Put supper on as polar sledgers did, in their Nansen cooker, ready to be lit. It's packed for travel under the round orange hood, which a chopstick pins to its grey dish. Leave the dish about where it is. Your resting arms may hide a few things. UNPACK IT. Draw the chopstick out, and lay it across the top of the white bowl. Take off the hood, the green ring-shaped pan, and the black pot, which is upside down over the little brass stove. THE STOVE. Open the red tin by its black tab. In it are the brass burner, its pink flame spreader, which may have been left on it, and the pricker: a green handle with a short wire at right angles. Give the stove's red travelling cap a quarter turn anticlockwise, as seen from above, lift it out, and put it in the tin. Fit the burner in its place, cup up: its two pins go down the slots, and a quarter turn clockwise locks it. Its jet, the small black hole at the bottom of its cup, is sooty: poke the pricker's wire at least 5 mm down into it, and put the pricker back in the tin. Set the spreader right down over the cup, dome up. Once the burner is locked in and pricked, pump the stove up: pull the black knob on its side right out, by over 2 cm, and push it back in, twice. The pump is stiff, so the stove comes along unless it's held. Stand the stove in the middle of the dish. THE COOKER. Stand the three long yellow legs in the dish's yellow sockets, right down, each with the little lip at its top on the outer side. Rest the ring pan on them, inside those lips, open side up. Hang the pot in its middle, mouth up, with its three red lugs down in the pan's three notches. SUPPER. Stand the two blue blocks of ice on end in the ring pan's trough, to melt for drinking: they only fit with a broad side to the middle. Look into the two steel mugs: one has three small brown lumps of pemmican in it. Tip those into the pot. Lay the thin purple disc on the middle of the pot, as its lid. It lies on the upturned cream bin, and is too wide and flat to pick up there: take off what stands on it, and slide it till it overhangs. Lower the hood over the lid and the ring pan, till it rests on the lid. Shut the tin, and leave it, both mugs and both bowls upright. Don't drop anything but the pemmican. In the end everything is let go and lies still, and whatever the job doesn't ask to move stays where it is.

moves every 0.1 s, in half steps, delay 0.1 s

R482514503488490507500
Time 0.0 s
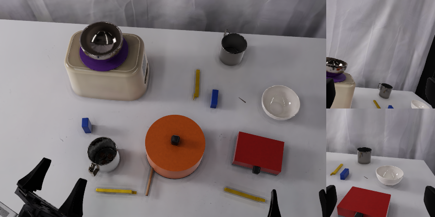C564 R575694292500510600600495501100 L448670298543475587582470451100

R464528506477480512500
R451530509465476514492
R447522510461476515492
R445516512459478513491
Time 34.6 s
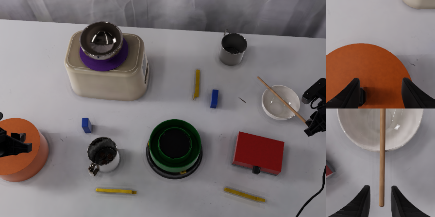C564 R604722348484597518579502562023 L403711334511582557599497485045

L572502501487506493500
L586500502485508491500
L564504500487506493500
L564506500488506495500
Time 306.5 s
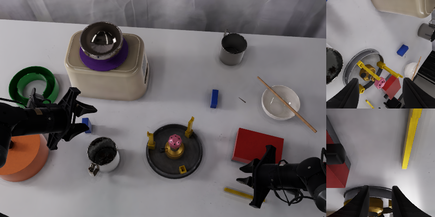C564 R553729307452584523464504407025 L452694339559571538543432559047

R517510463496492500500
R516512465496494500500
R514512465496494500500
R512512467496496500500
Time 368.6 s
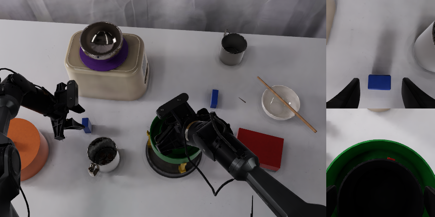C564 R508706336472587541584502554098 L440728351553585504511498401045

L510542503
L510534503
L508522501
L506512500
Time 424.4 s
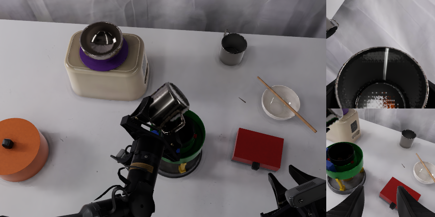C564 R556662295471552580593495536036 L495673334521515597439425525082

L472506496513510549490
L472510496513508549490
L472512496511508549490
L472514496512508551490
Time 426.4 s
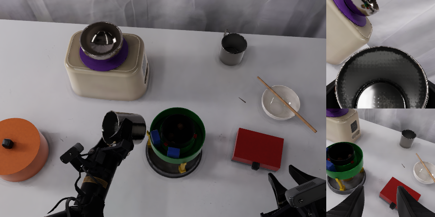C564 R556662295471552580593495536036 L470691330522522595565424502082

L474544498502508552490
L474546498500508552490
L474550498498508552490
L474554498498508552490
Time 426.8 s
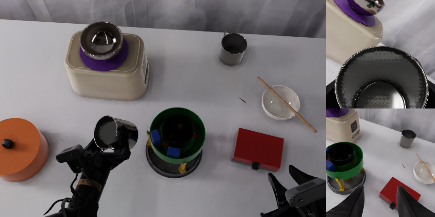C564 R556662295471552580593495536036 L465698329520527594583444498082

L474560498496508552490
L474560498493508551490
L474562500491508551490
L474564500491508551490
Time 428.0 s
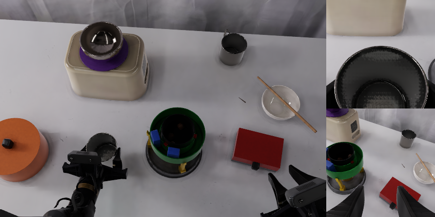C564 R556662295471552580593495536036 L458722327512547587599496488082

L492518505504498504490
L492516505
L492516505
L492516505502498504490
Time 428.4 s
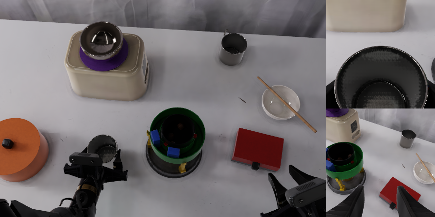C564 R556662295471552580593495536036 L457725327512547588599497488082

L492510505
L492504503
L492500503
L492500505
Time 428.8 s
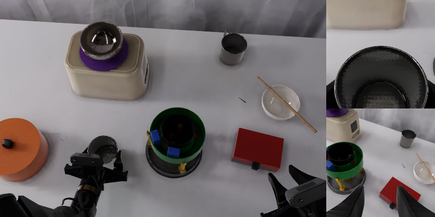C564 R556662295471552580593495536036 L457727328512547587599498487082

L492500505
L492498505
L494498502
L494498502
L492498505
L492498505
L492498505
L494498502
L494500502
L492506503
L492512505
L492516505
L494516502
L494514502
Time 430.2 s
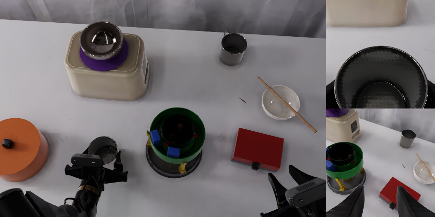C564 R556662295471552580593495536036 L457729328511548587599498488082

L494514502
L494510502
L494508502
L492508501
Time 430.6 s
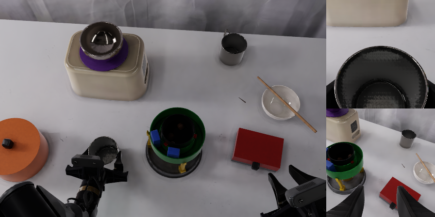C564 R556662295471552580593495536036 L457730328511546588599498488082

L492508499
L492508499
L492508499498496502519
L492508497498496502519
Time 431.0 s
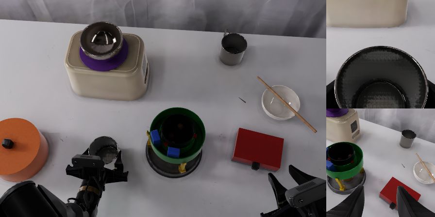C564 R556662295471552580593495536036 L457730328512546588599498488087

L492508497498498502512
L492508499
L492508499
L492508497
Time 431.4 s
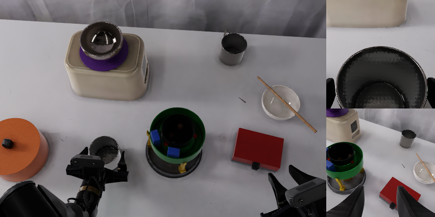C564 R556662295471552580593495536036 L457730328512546588599498488099

L492508497
L492508499
L492508499
L492508497
L492508497
L492508499
L492508499
L492508497
L492508497
L492508499
L492508499
L492508497
L492508497
L491474485
L490438473
L486422475498494500500
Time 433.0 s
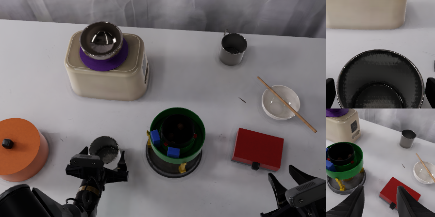C564 R556662295471552580593495536036 L458724327513544589599496488099

L483426481496492496500
L483432515497486484495
L485430545498484472495
L483426575500484466490
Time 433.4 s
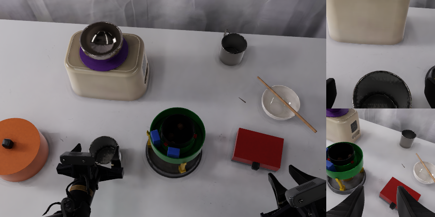C564 R556662295471552580593495536036 L455711328511543590599488494095

L482424589500486464492
L485426601496492470489
L485428605494496474492
L489444597491500485489
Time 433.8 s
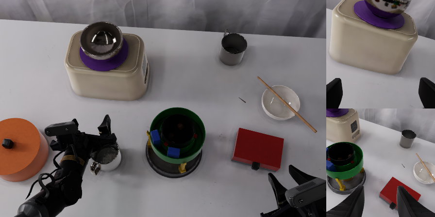C564 R556662295471552580593495536036 L451696345512540591595469501081

L490464587487504491492
L491476579486504495500
L496490552488504495500
L496490552488504499492
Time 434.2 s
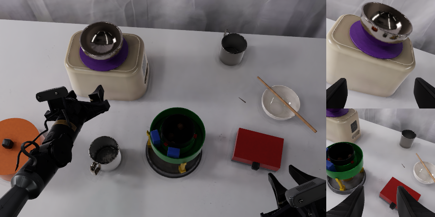C564 R556662295471552580593495536036 L449689358515544589594465501073

L492486563488506499492
L491480577486506501500
L496490554490506501500
L494492557486506503492
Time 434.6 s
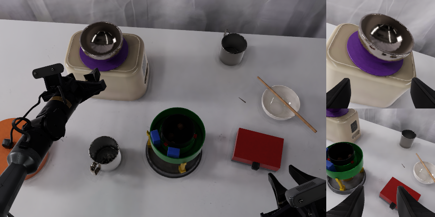C564 R556662295471552580593495536036 L448685368518548586594466499066

L493492567484506505492
L489486579484506505495
L488490581483506509492
L490494583481506509493
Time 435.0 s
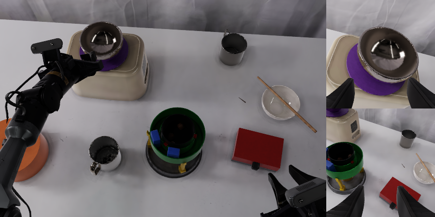C564 R556662295471552580593495536036 L446681380519554582595470498054

L491500573483504509500
L490508565485502509493
L492512559487500509493
L494512553489500509500
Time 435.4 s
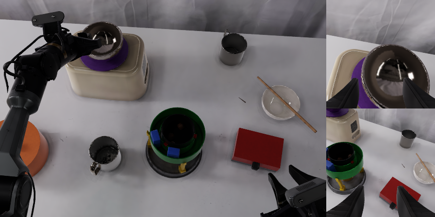C564 R556662295471552580593495536036 L444680392516561577597477498045

L495512544488500507500
L498512528492500503500
L500516522494500500500
L502520522494500500500
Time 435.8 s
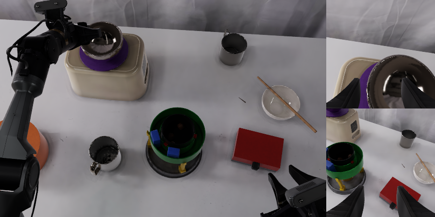C564 R556662295471552580593495536036 L443681397513565575598481499044

L502520524494500502500
L502520522
L501520520496498500500
L503518520496498500500
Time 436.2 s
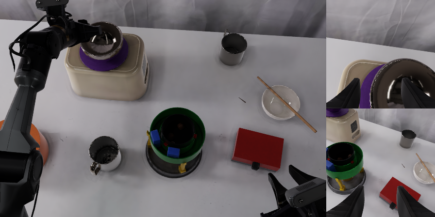C564 R556662295471552580593495536036 L442682400512566574599484499044

L503516518
L507516512
L509514507
L510512505
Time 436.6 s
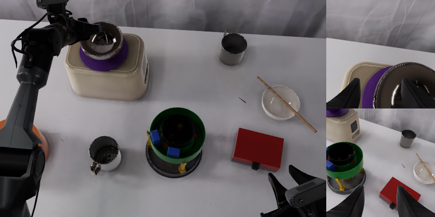C564 R556662295471552580593495536036 L441683402510567573599485501044

L510508505
L510508505
L510510505
L510510503
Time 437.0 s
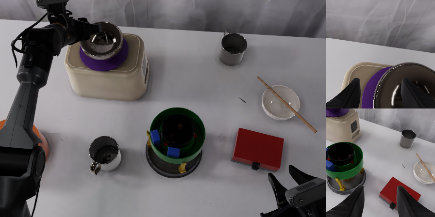C564 R556662295471552580593495536036 L441683402510567574599485501044

L510510503
L510512503
L510510503
L510510503
L510510503
L510510503
L510510503
L508510503
L506506504
L504502502
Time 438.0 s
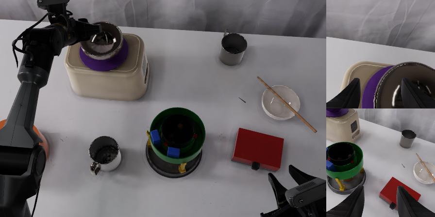C564 R556662295471552580593495536036 L441685402510568573599485501044

L504500502
L504500502
L504498500
hold
L504500502
L504500502
L504498500
L504500500
hold
hold
L504500500
L504500500
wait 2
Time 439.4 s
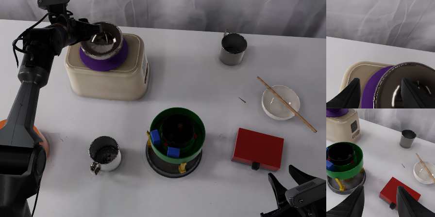C564 R556662295471552580593495536036 L441685402510568573599484501044

hold
hold
L500522502
L500542502
L502548504
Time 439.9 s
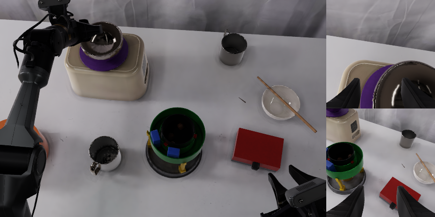C564 R556662295471552580593495536036 L441688402511569572599483501044

L502532504
L502522506
L502520506
L504516504
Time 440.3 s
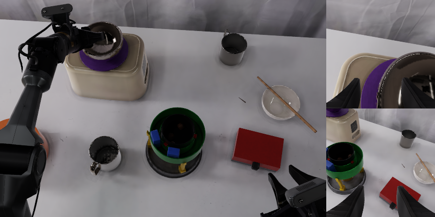C564 R556662295471552580593495536036 L441694402511568572598483502044

L504510504
L504504504
L502500504
L502502504
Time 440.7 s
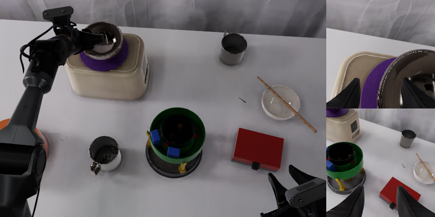C564 R556662295471552580593495536036 L441695402511568572598483502044

L502502504502502502460
L502502502502502502460
L502502502500502502471
L502502502500502502490
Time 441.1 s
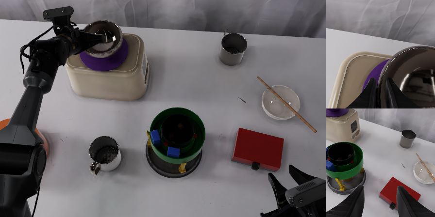C564 R556662295471552580593495536036 L442695402511568572598483502009

L502498504502502502491
L502498504502502502491
L502498504502502502491
L500482502
L502466502
L502468502
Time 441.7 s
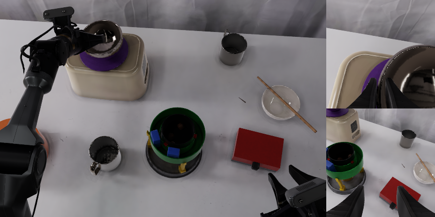C564 R556662295471552580593495536036 L442695402511569572599483501009

L500472502
L500480502
L498484502
L498486502
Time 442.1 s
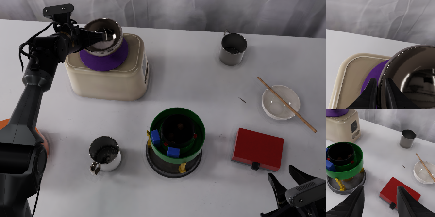C564 R556662295471552580593495536036 L442693402511569572599483501009

L498486502
L498484502
L498486502
L498486502
L498484502
L498486502
L498486502
L498484502
L492444501506502504491
L486402497510504503491
L465370492521508507491
L445354488529512510491
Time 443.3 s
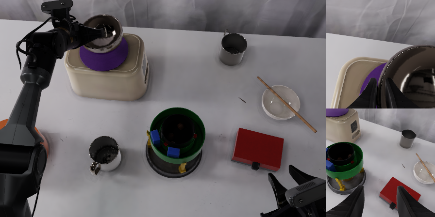C564 R556662295471552580593495536036 L441685402512567573599485498009

L419364484531518516491
L402378481530522522491
L404428479522524523491
L410472478513522521491
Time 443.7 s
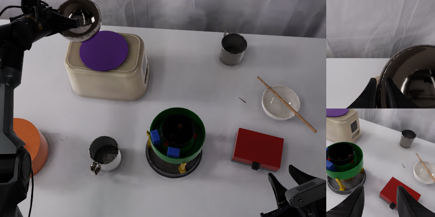C564 R556662295471552580593495536036 L427668400515558580599495485009

L425498481507520518491
L435524482501518514491
L439536484499516512491
L439548486499516508491
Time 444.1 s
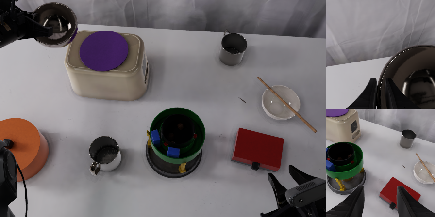C564 R556662295471552580593495536036 L414671398519557580597504474009

L455538489498512506491
L461546491496510502491
L465554490494508500491
L463566490494510498491
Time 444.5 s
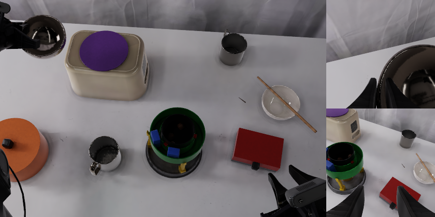C564 R556662295471552580593495536036 L407679396522560577595506468009

L469552492494508498491
L472556494494506498491
L474560494494506496491
L471570492494508494491
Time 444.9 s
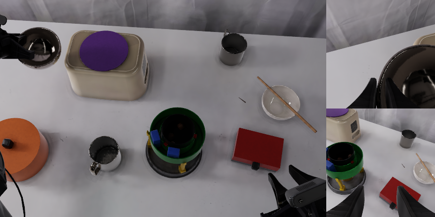C564 R556662295471552580593495536036 L402690395525563574593504465009

L478556494494506494491
L477558492494506494491
L479562493494504494491
L477572492491506493491
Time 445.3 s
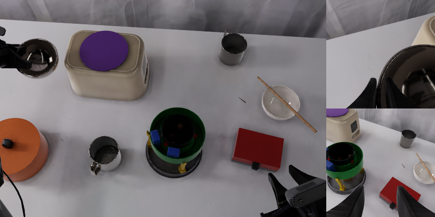C564 R556662295471552580593495536036 L398701394528565571592501462009

L483556493494504494491
L483560493493504492491
L486558495495504492491
L486558495495504492491
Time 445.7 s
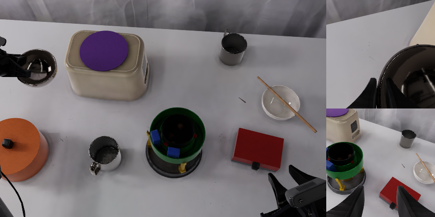C564 R556662295471552580593495536036 L394713394531567568592498461009

L487554493495504492491
L494534494498504494491
L498524496
L502520496
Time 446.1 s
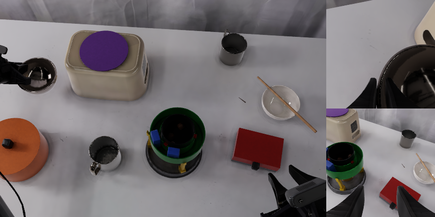C564 R556662295471552580593495536036 L392721393533568566591496459009

L504520496
L502520498
L500516498
L498512500
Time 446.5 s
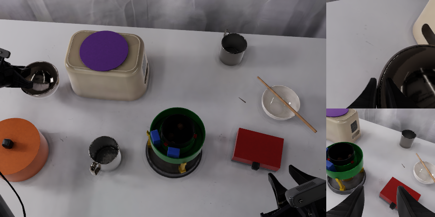C564 R556662295471552580593495536036 L393725392535568565590494458009

L498512500
L498512500
L498508500
hold
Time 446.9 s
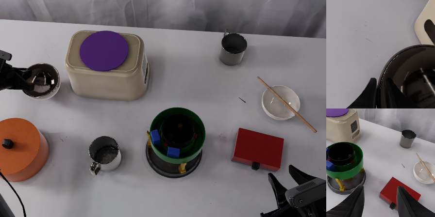C564 R556662295471552580593495536036 L393728393535568565591494458009

hold
L498496498
L500496498
L500496498
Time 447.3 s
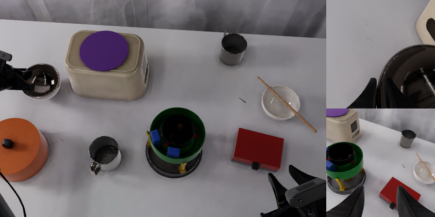C564 R556662295471552580593495536036 L393728393534568565591494458009

L498494500
L498494500
L498494500
L498494500
L498494500
L498494500
L498494500
L498494500
L500496500
L500496500
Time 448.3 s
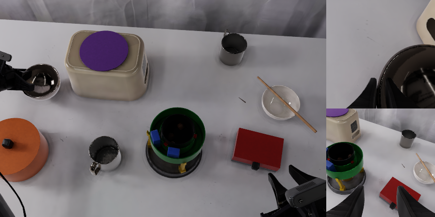C564 R556662295471552580593495536036 L392728393534567566591494459009

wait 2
L502506500
L502514500
L502518500
L502518500
L500522498
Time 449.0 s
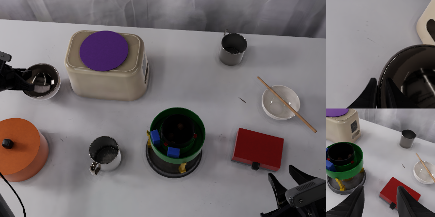C564 R556662295471552580593495536036 L393729393535567566591494458009

L500524498
L500526500
L500528500
L500522498
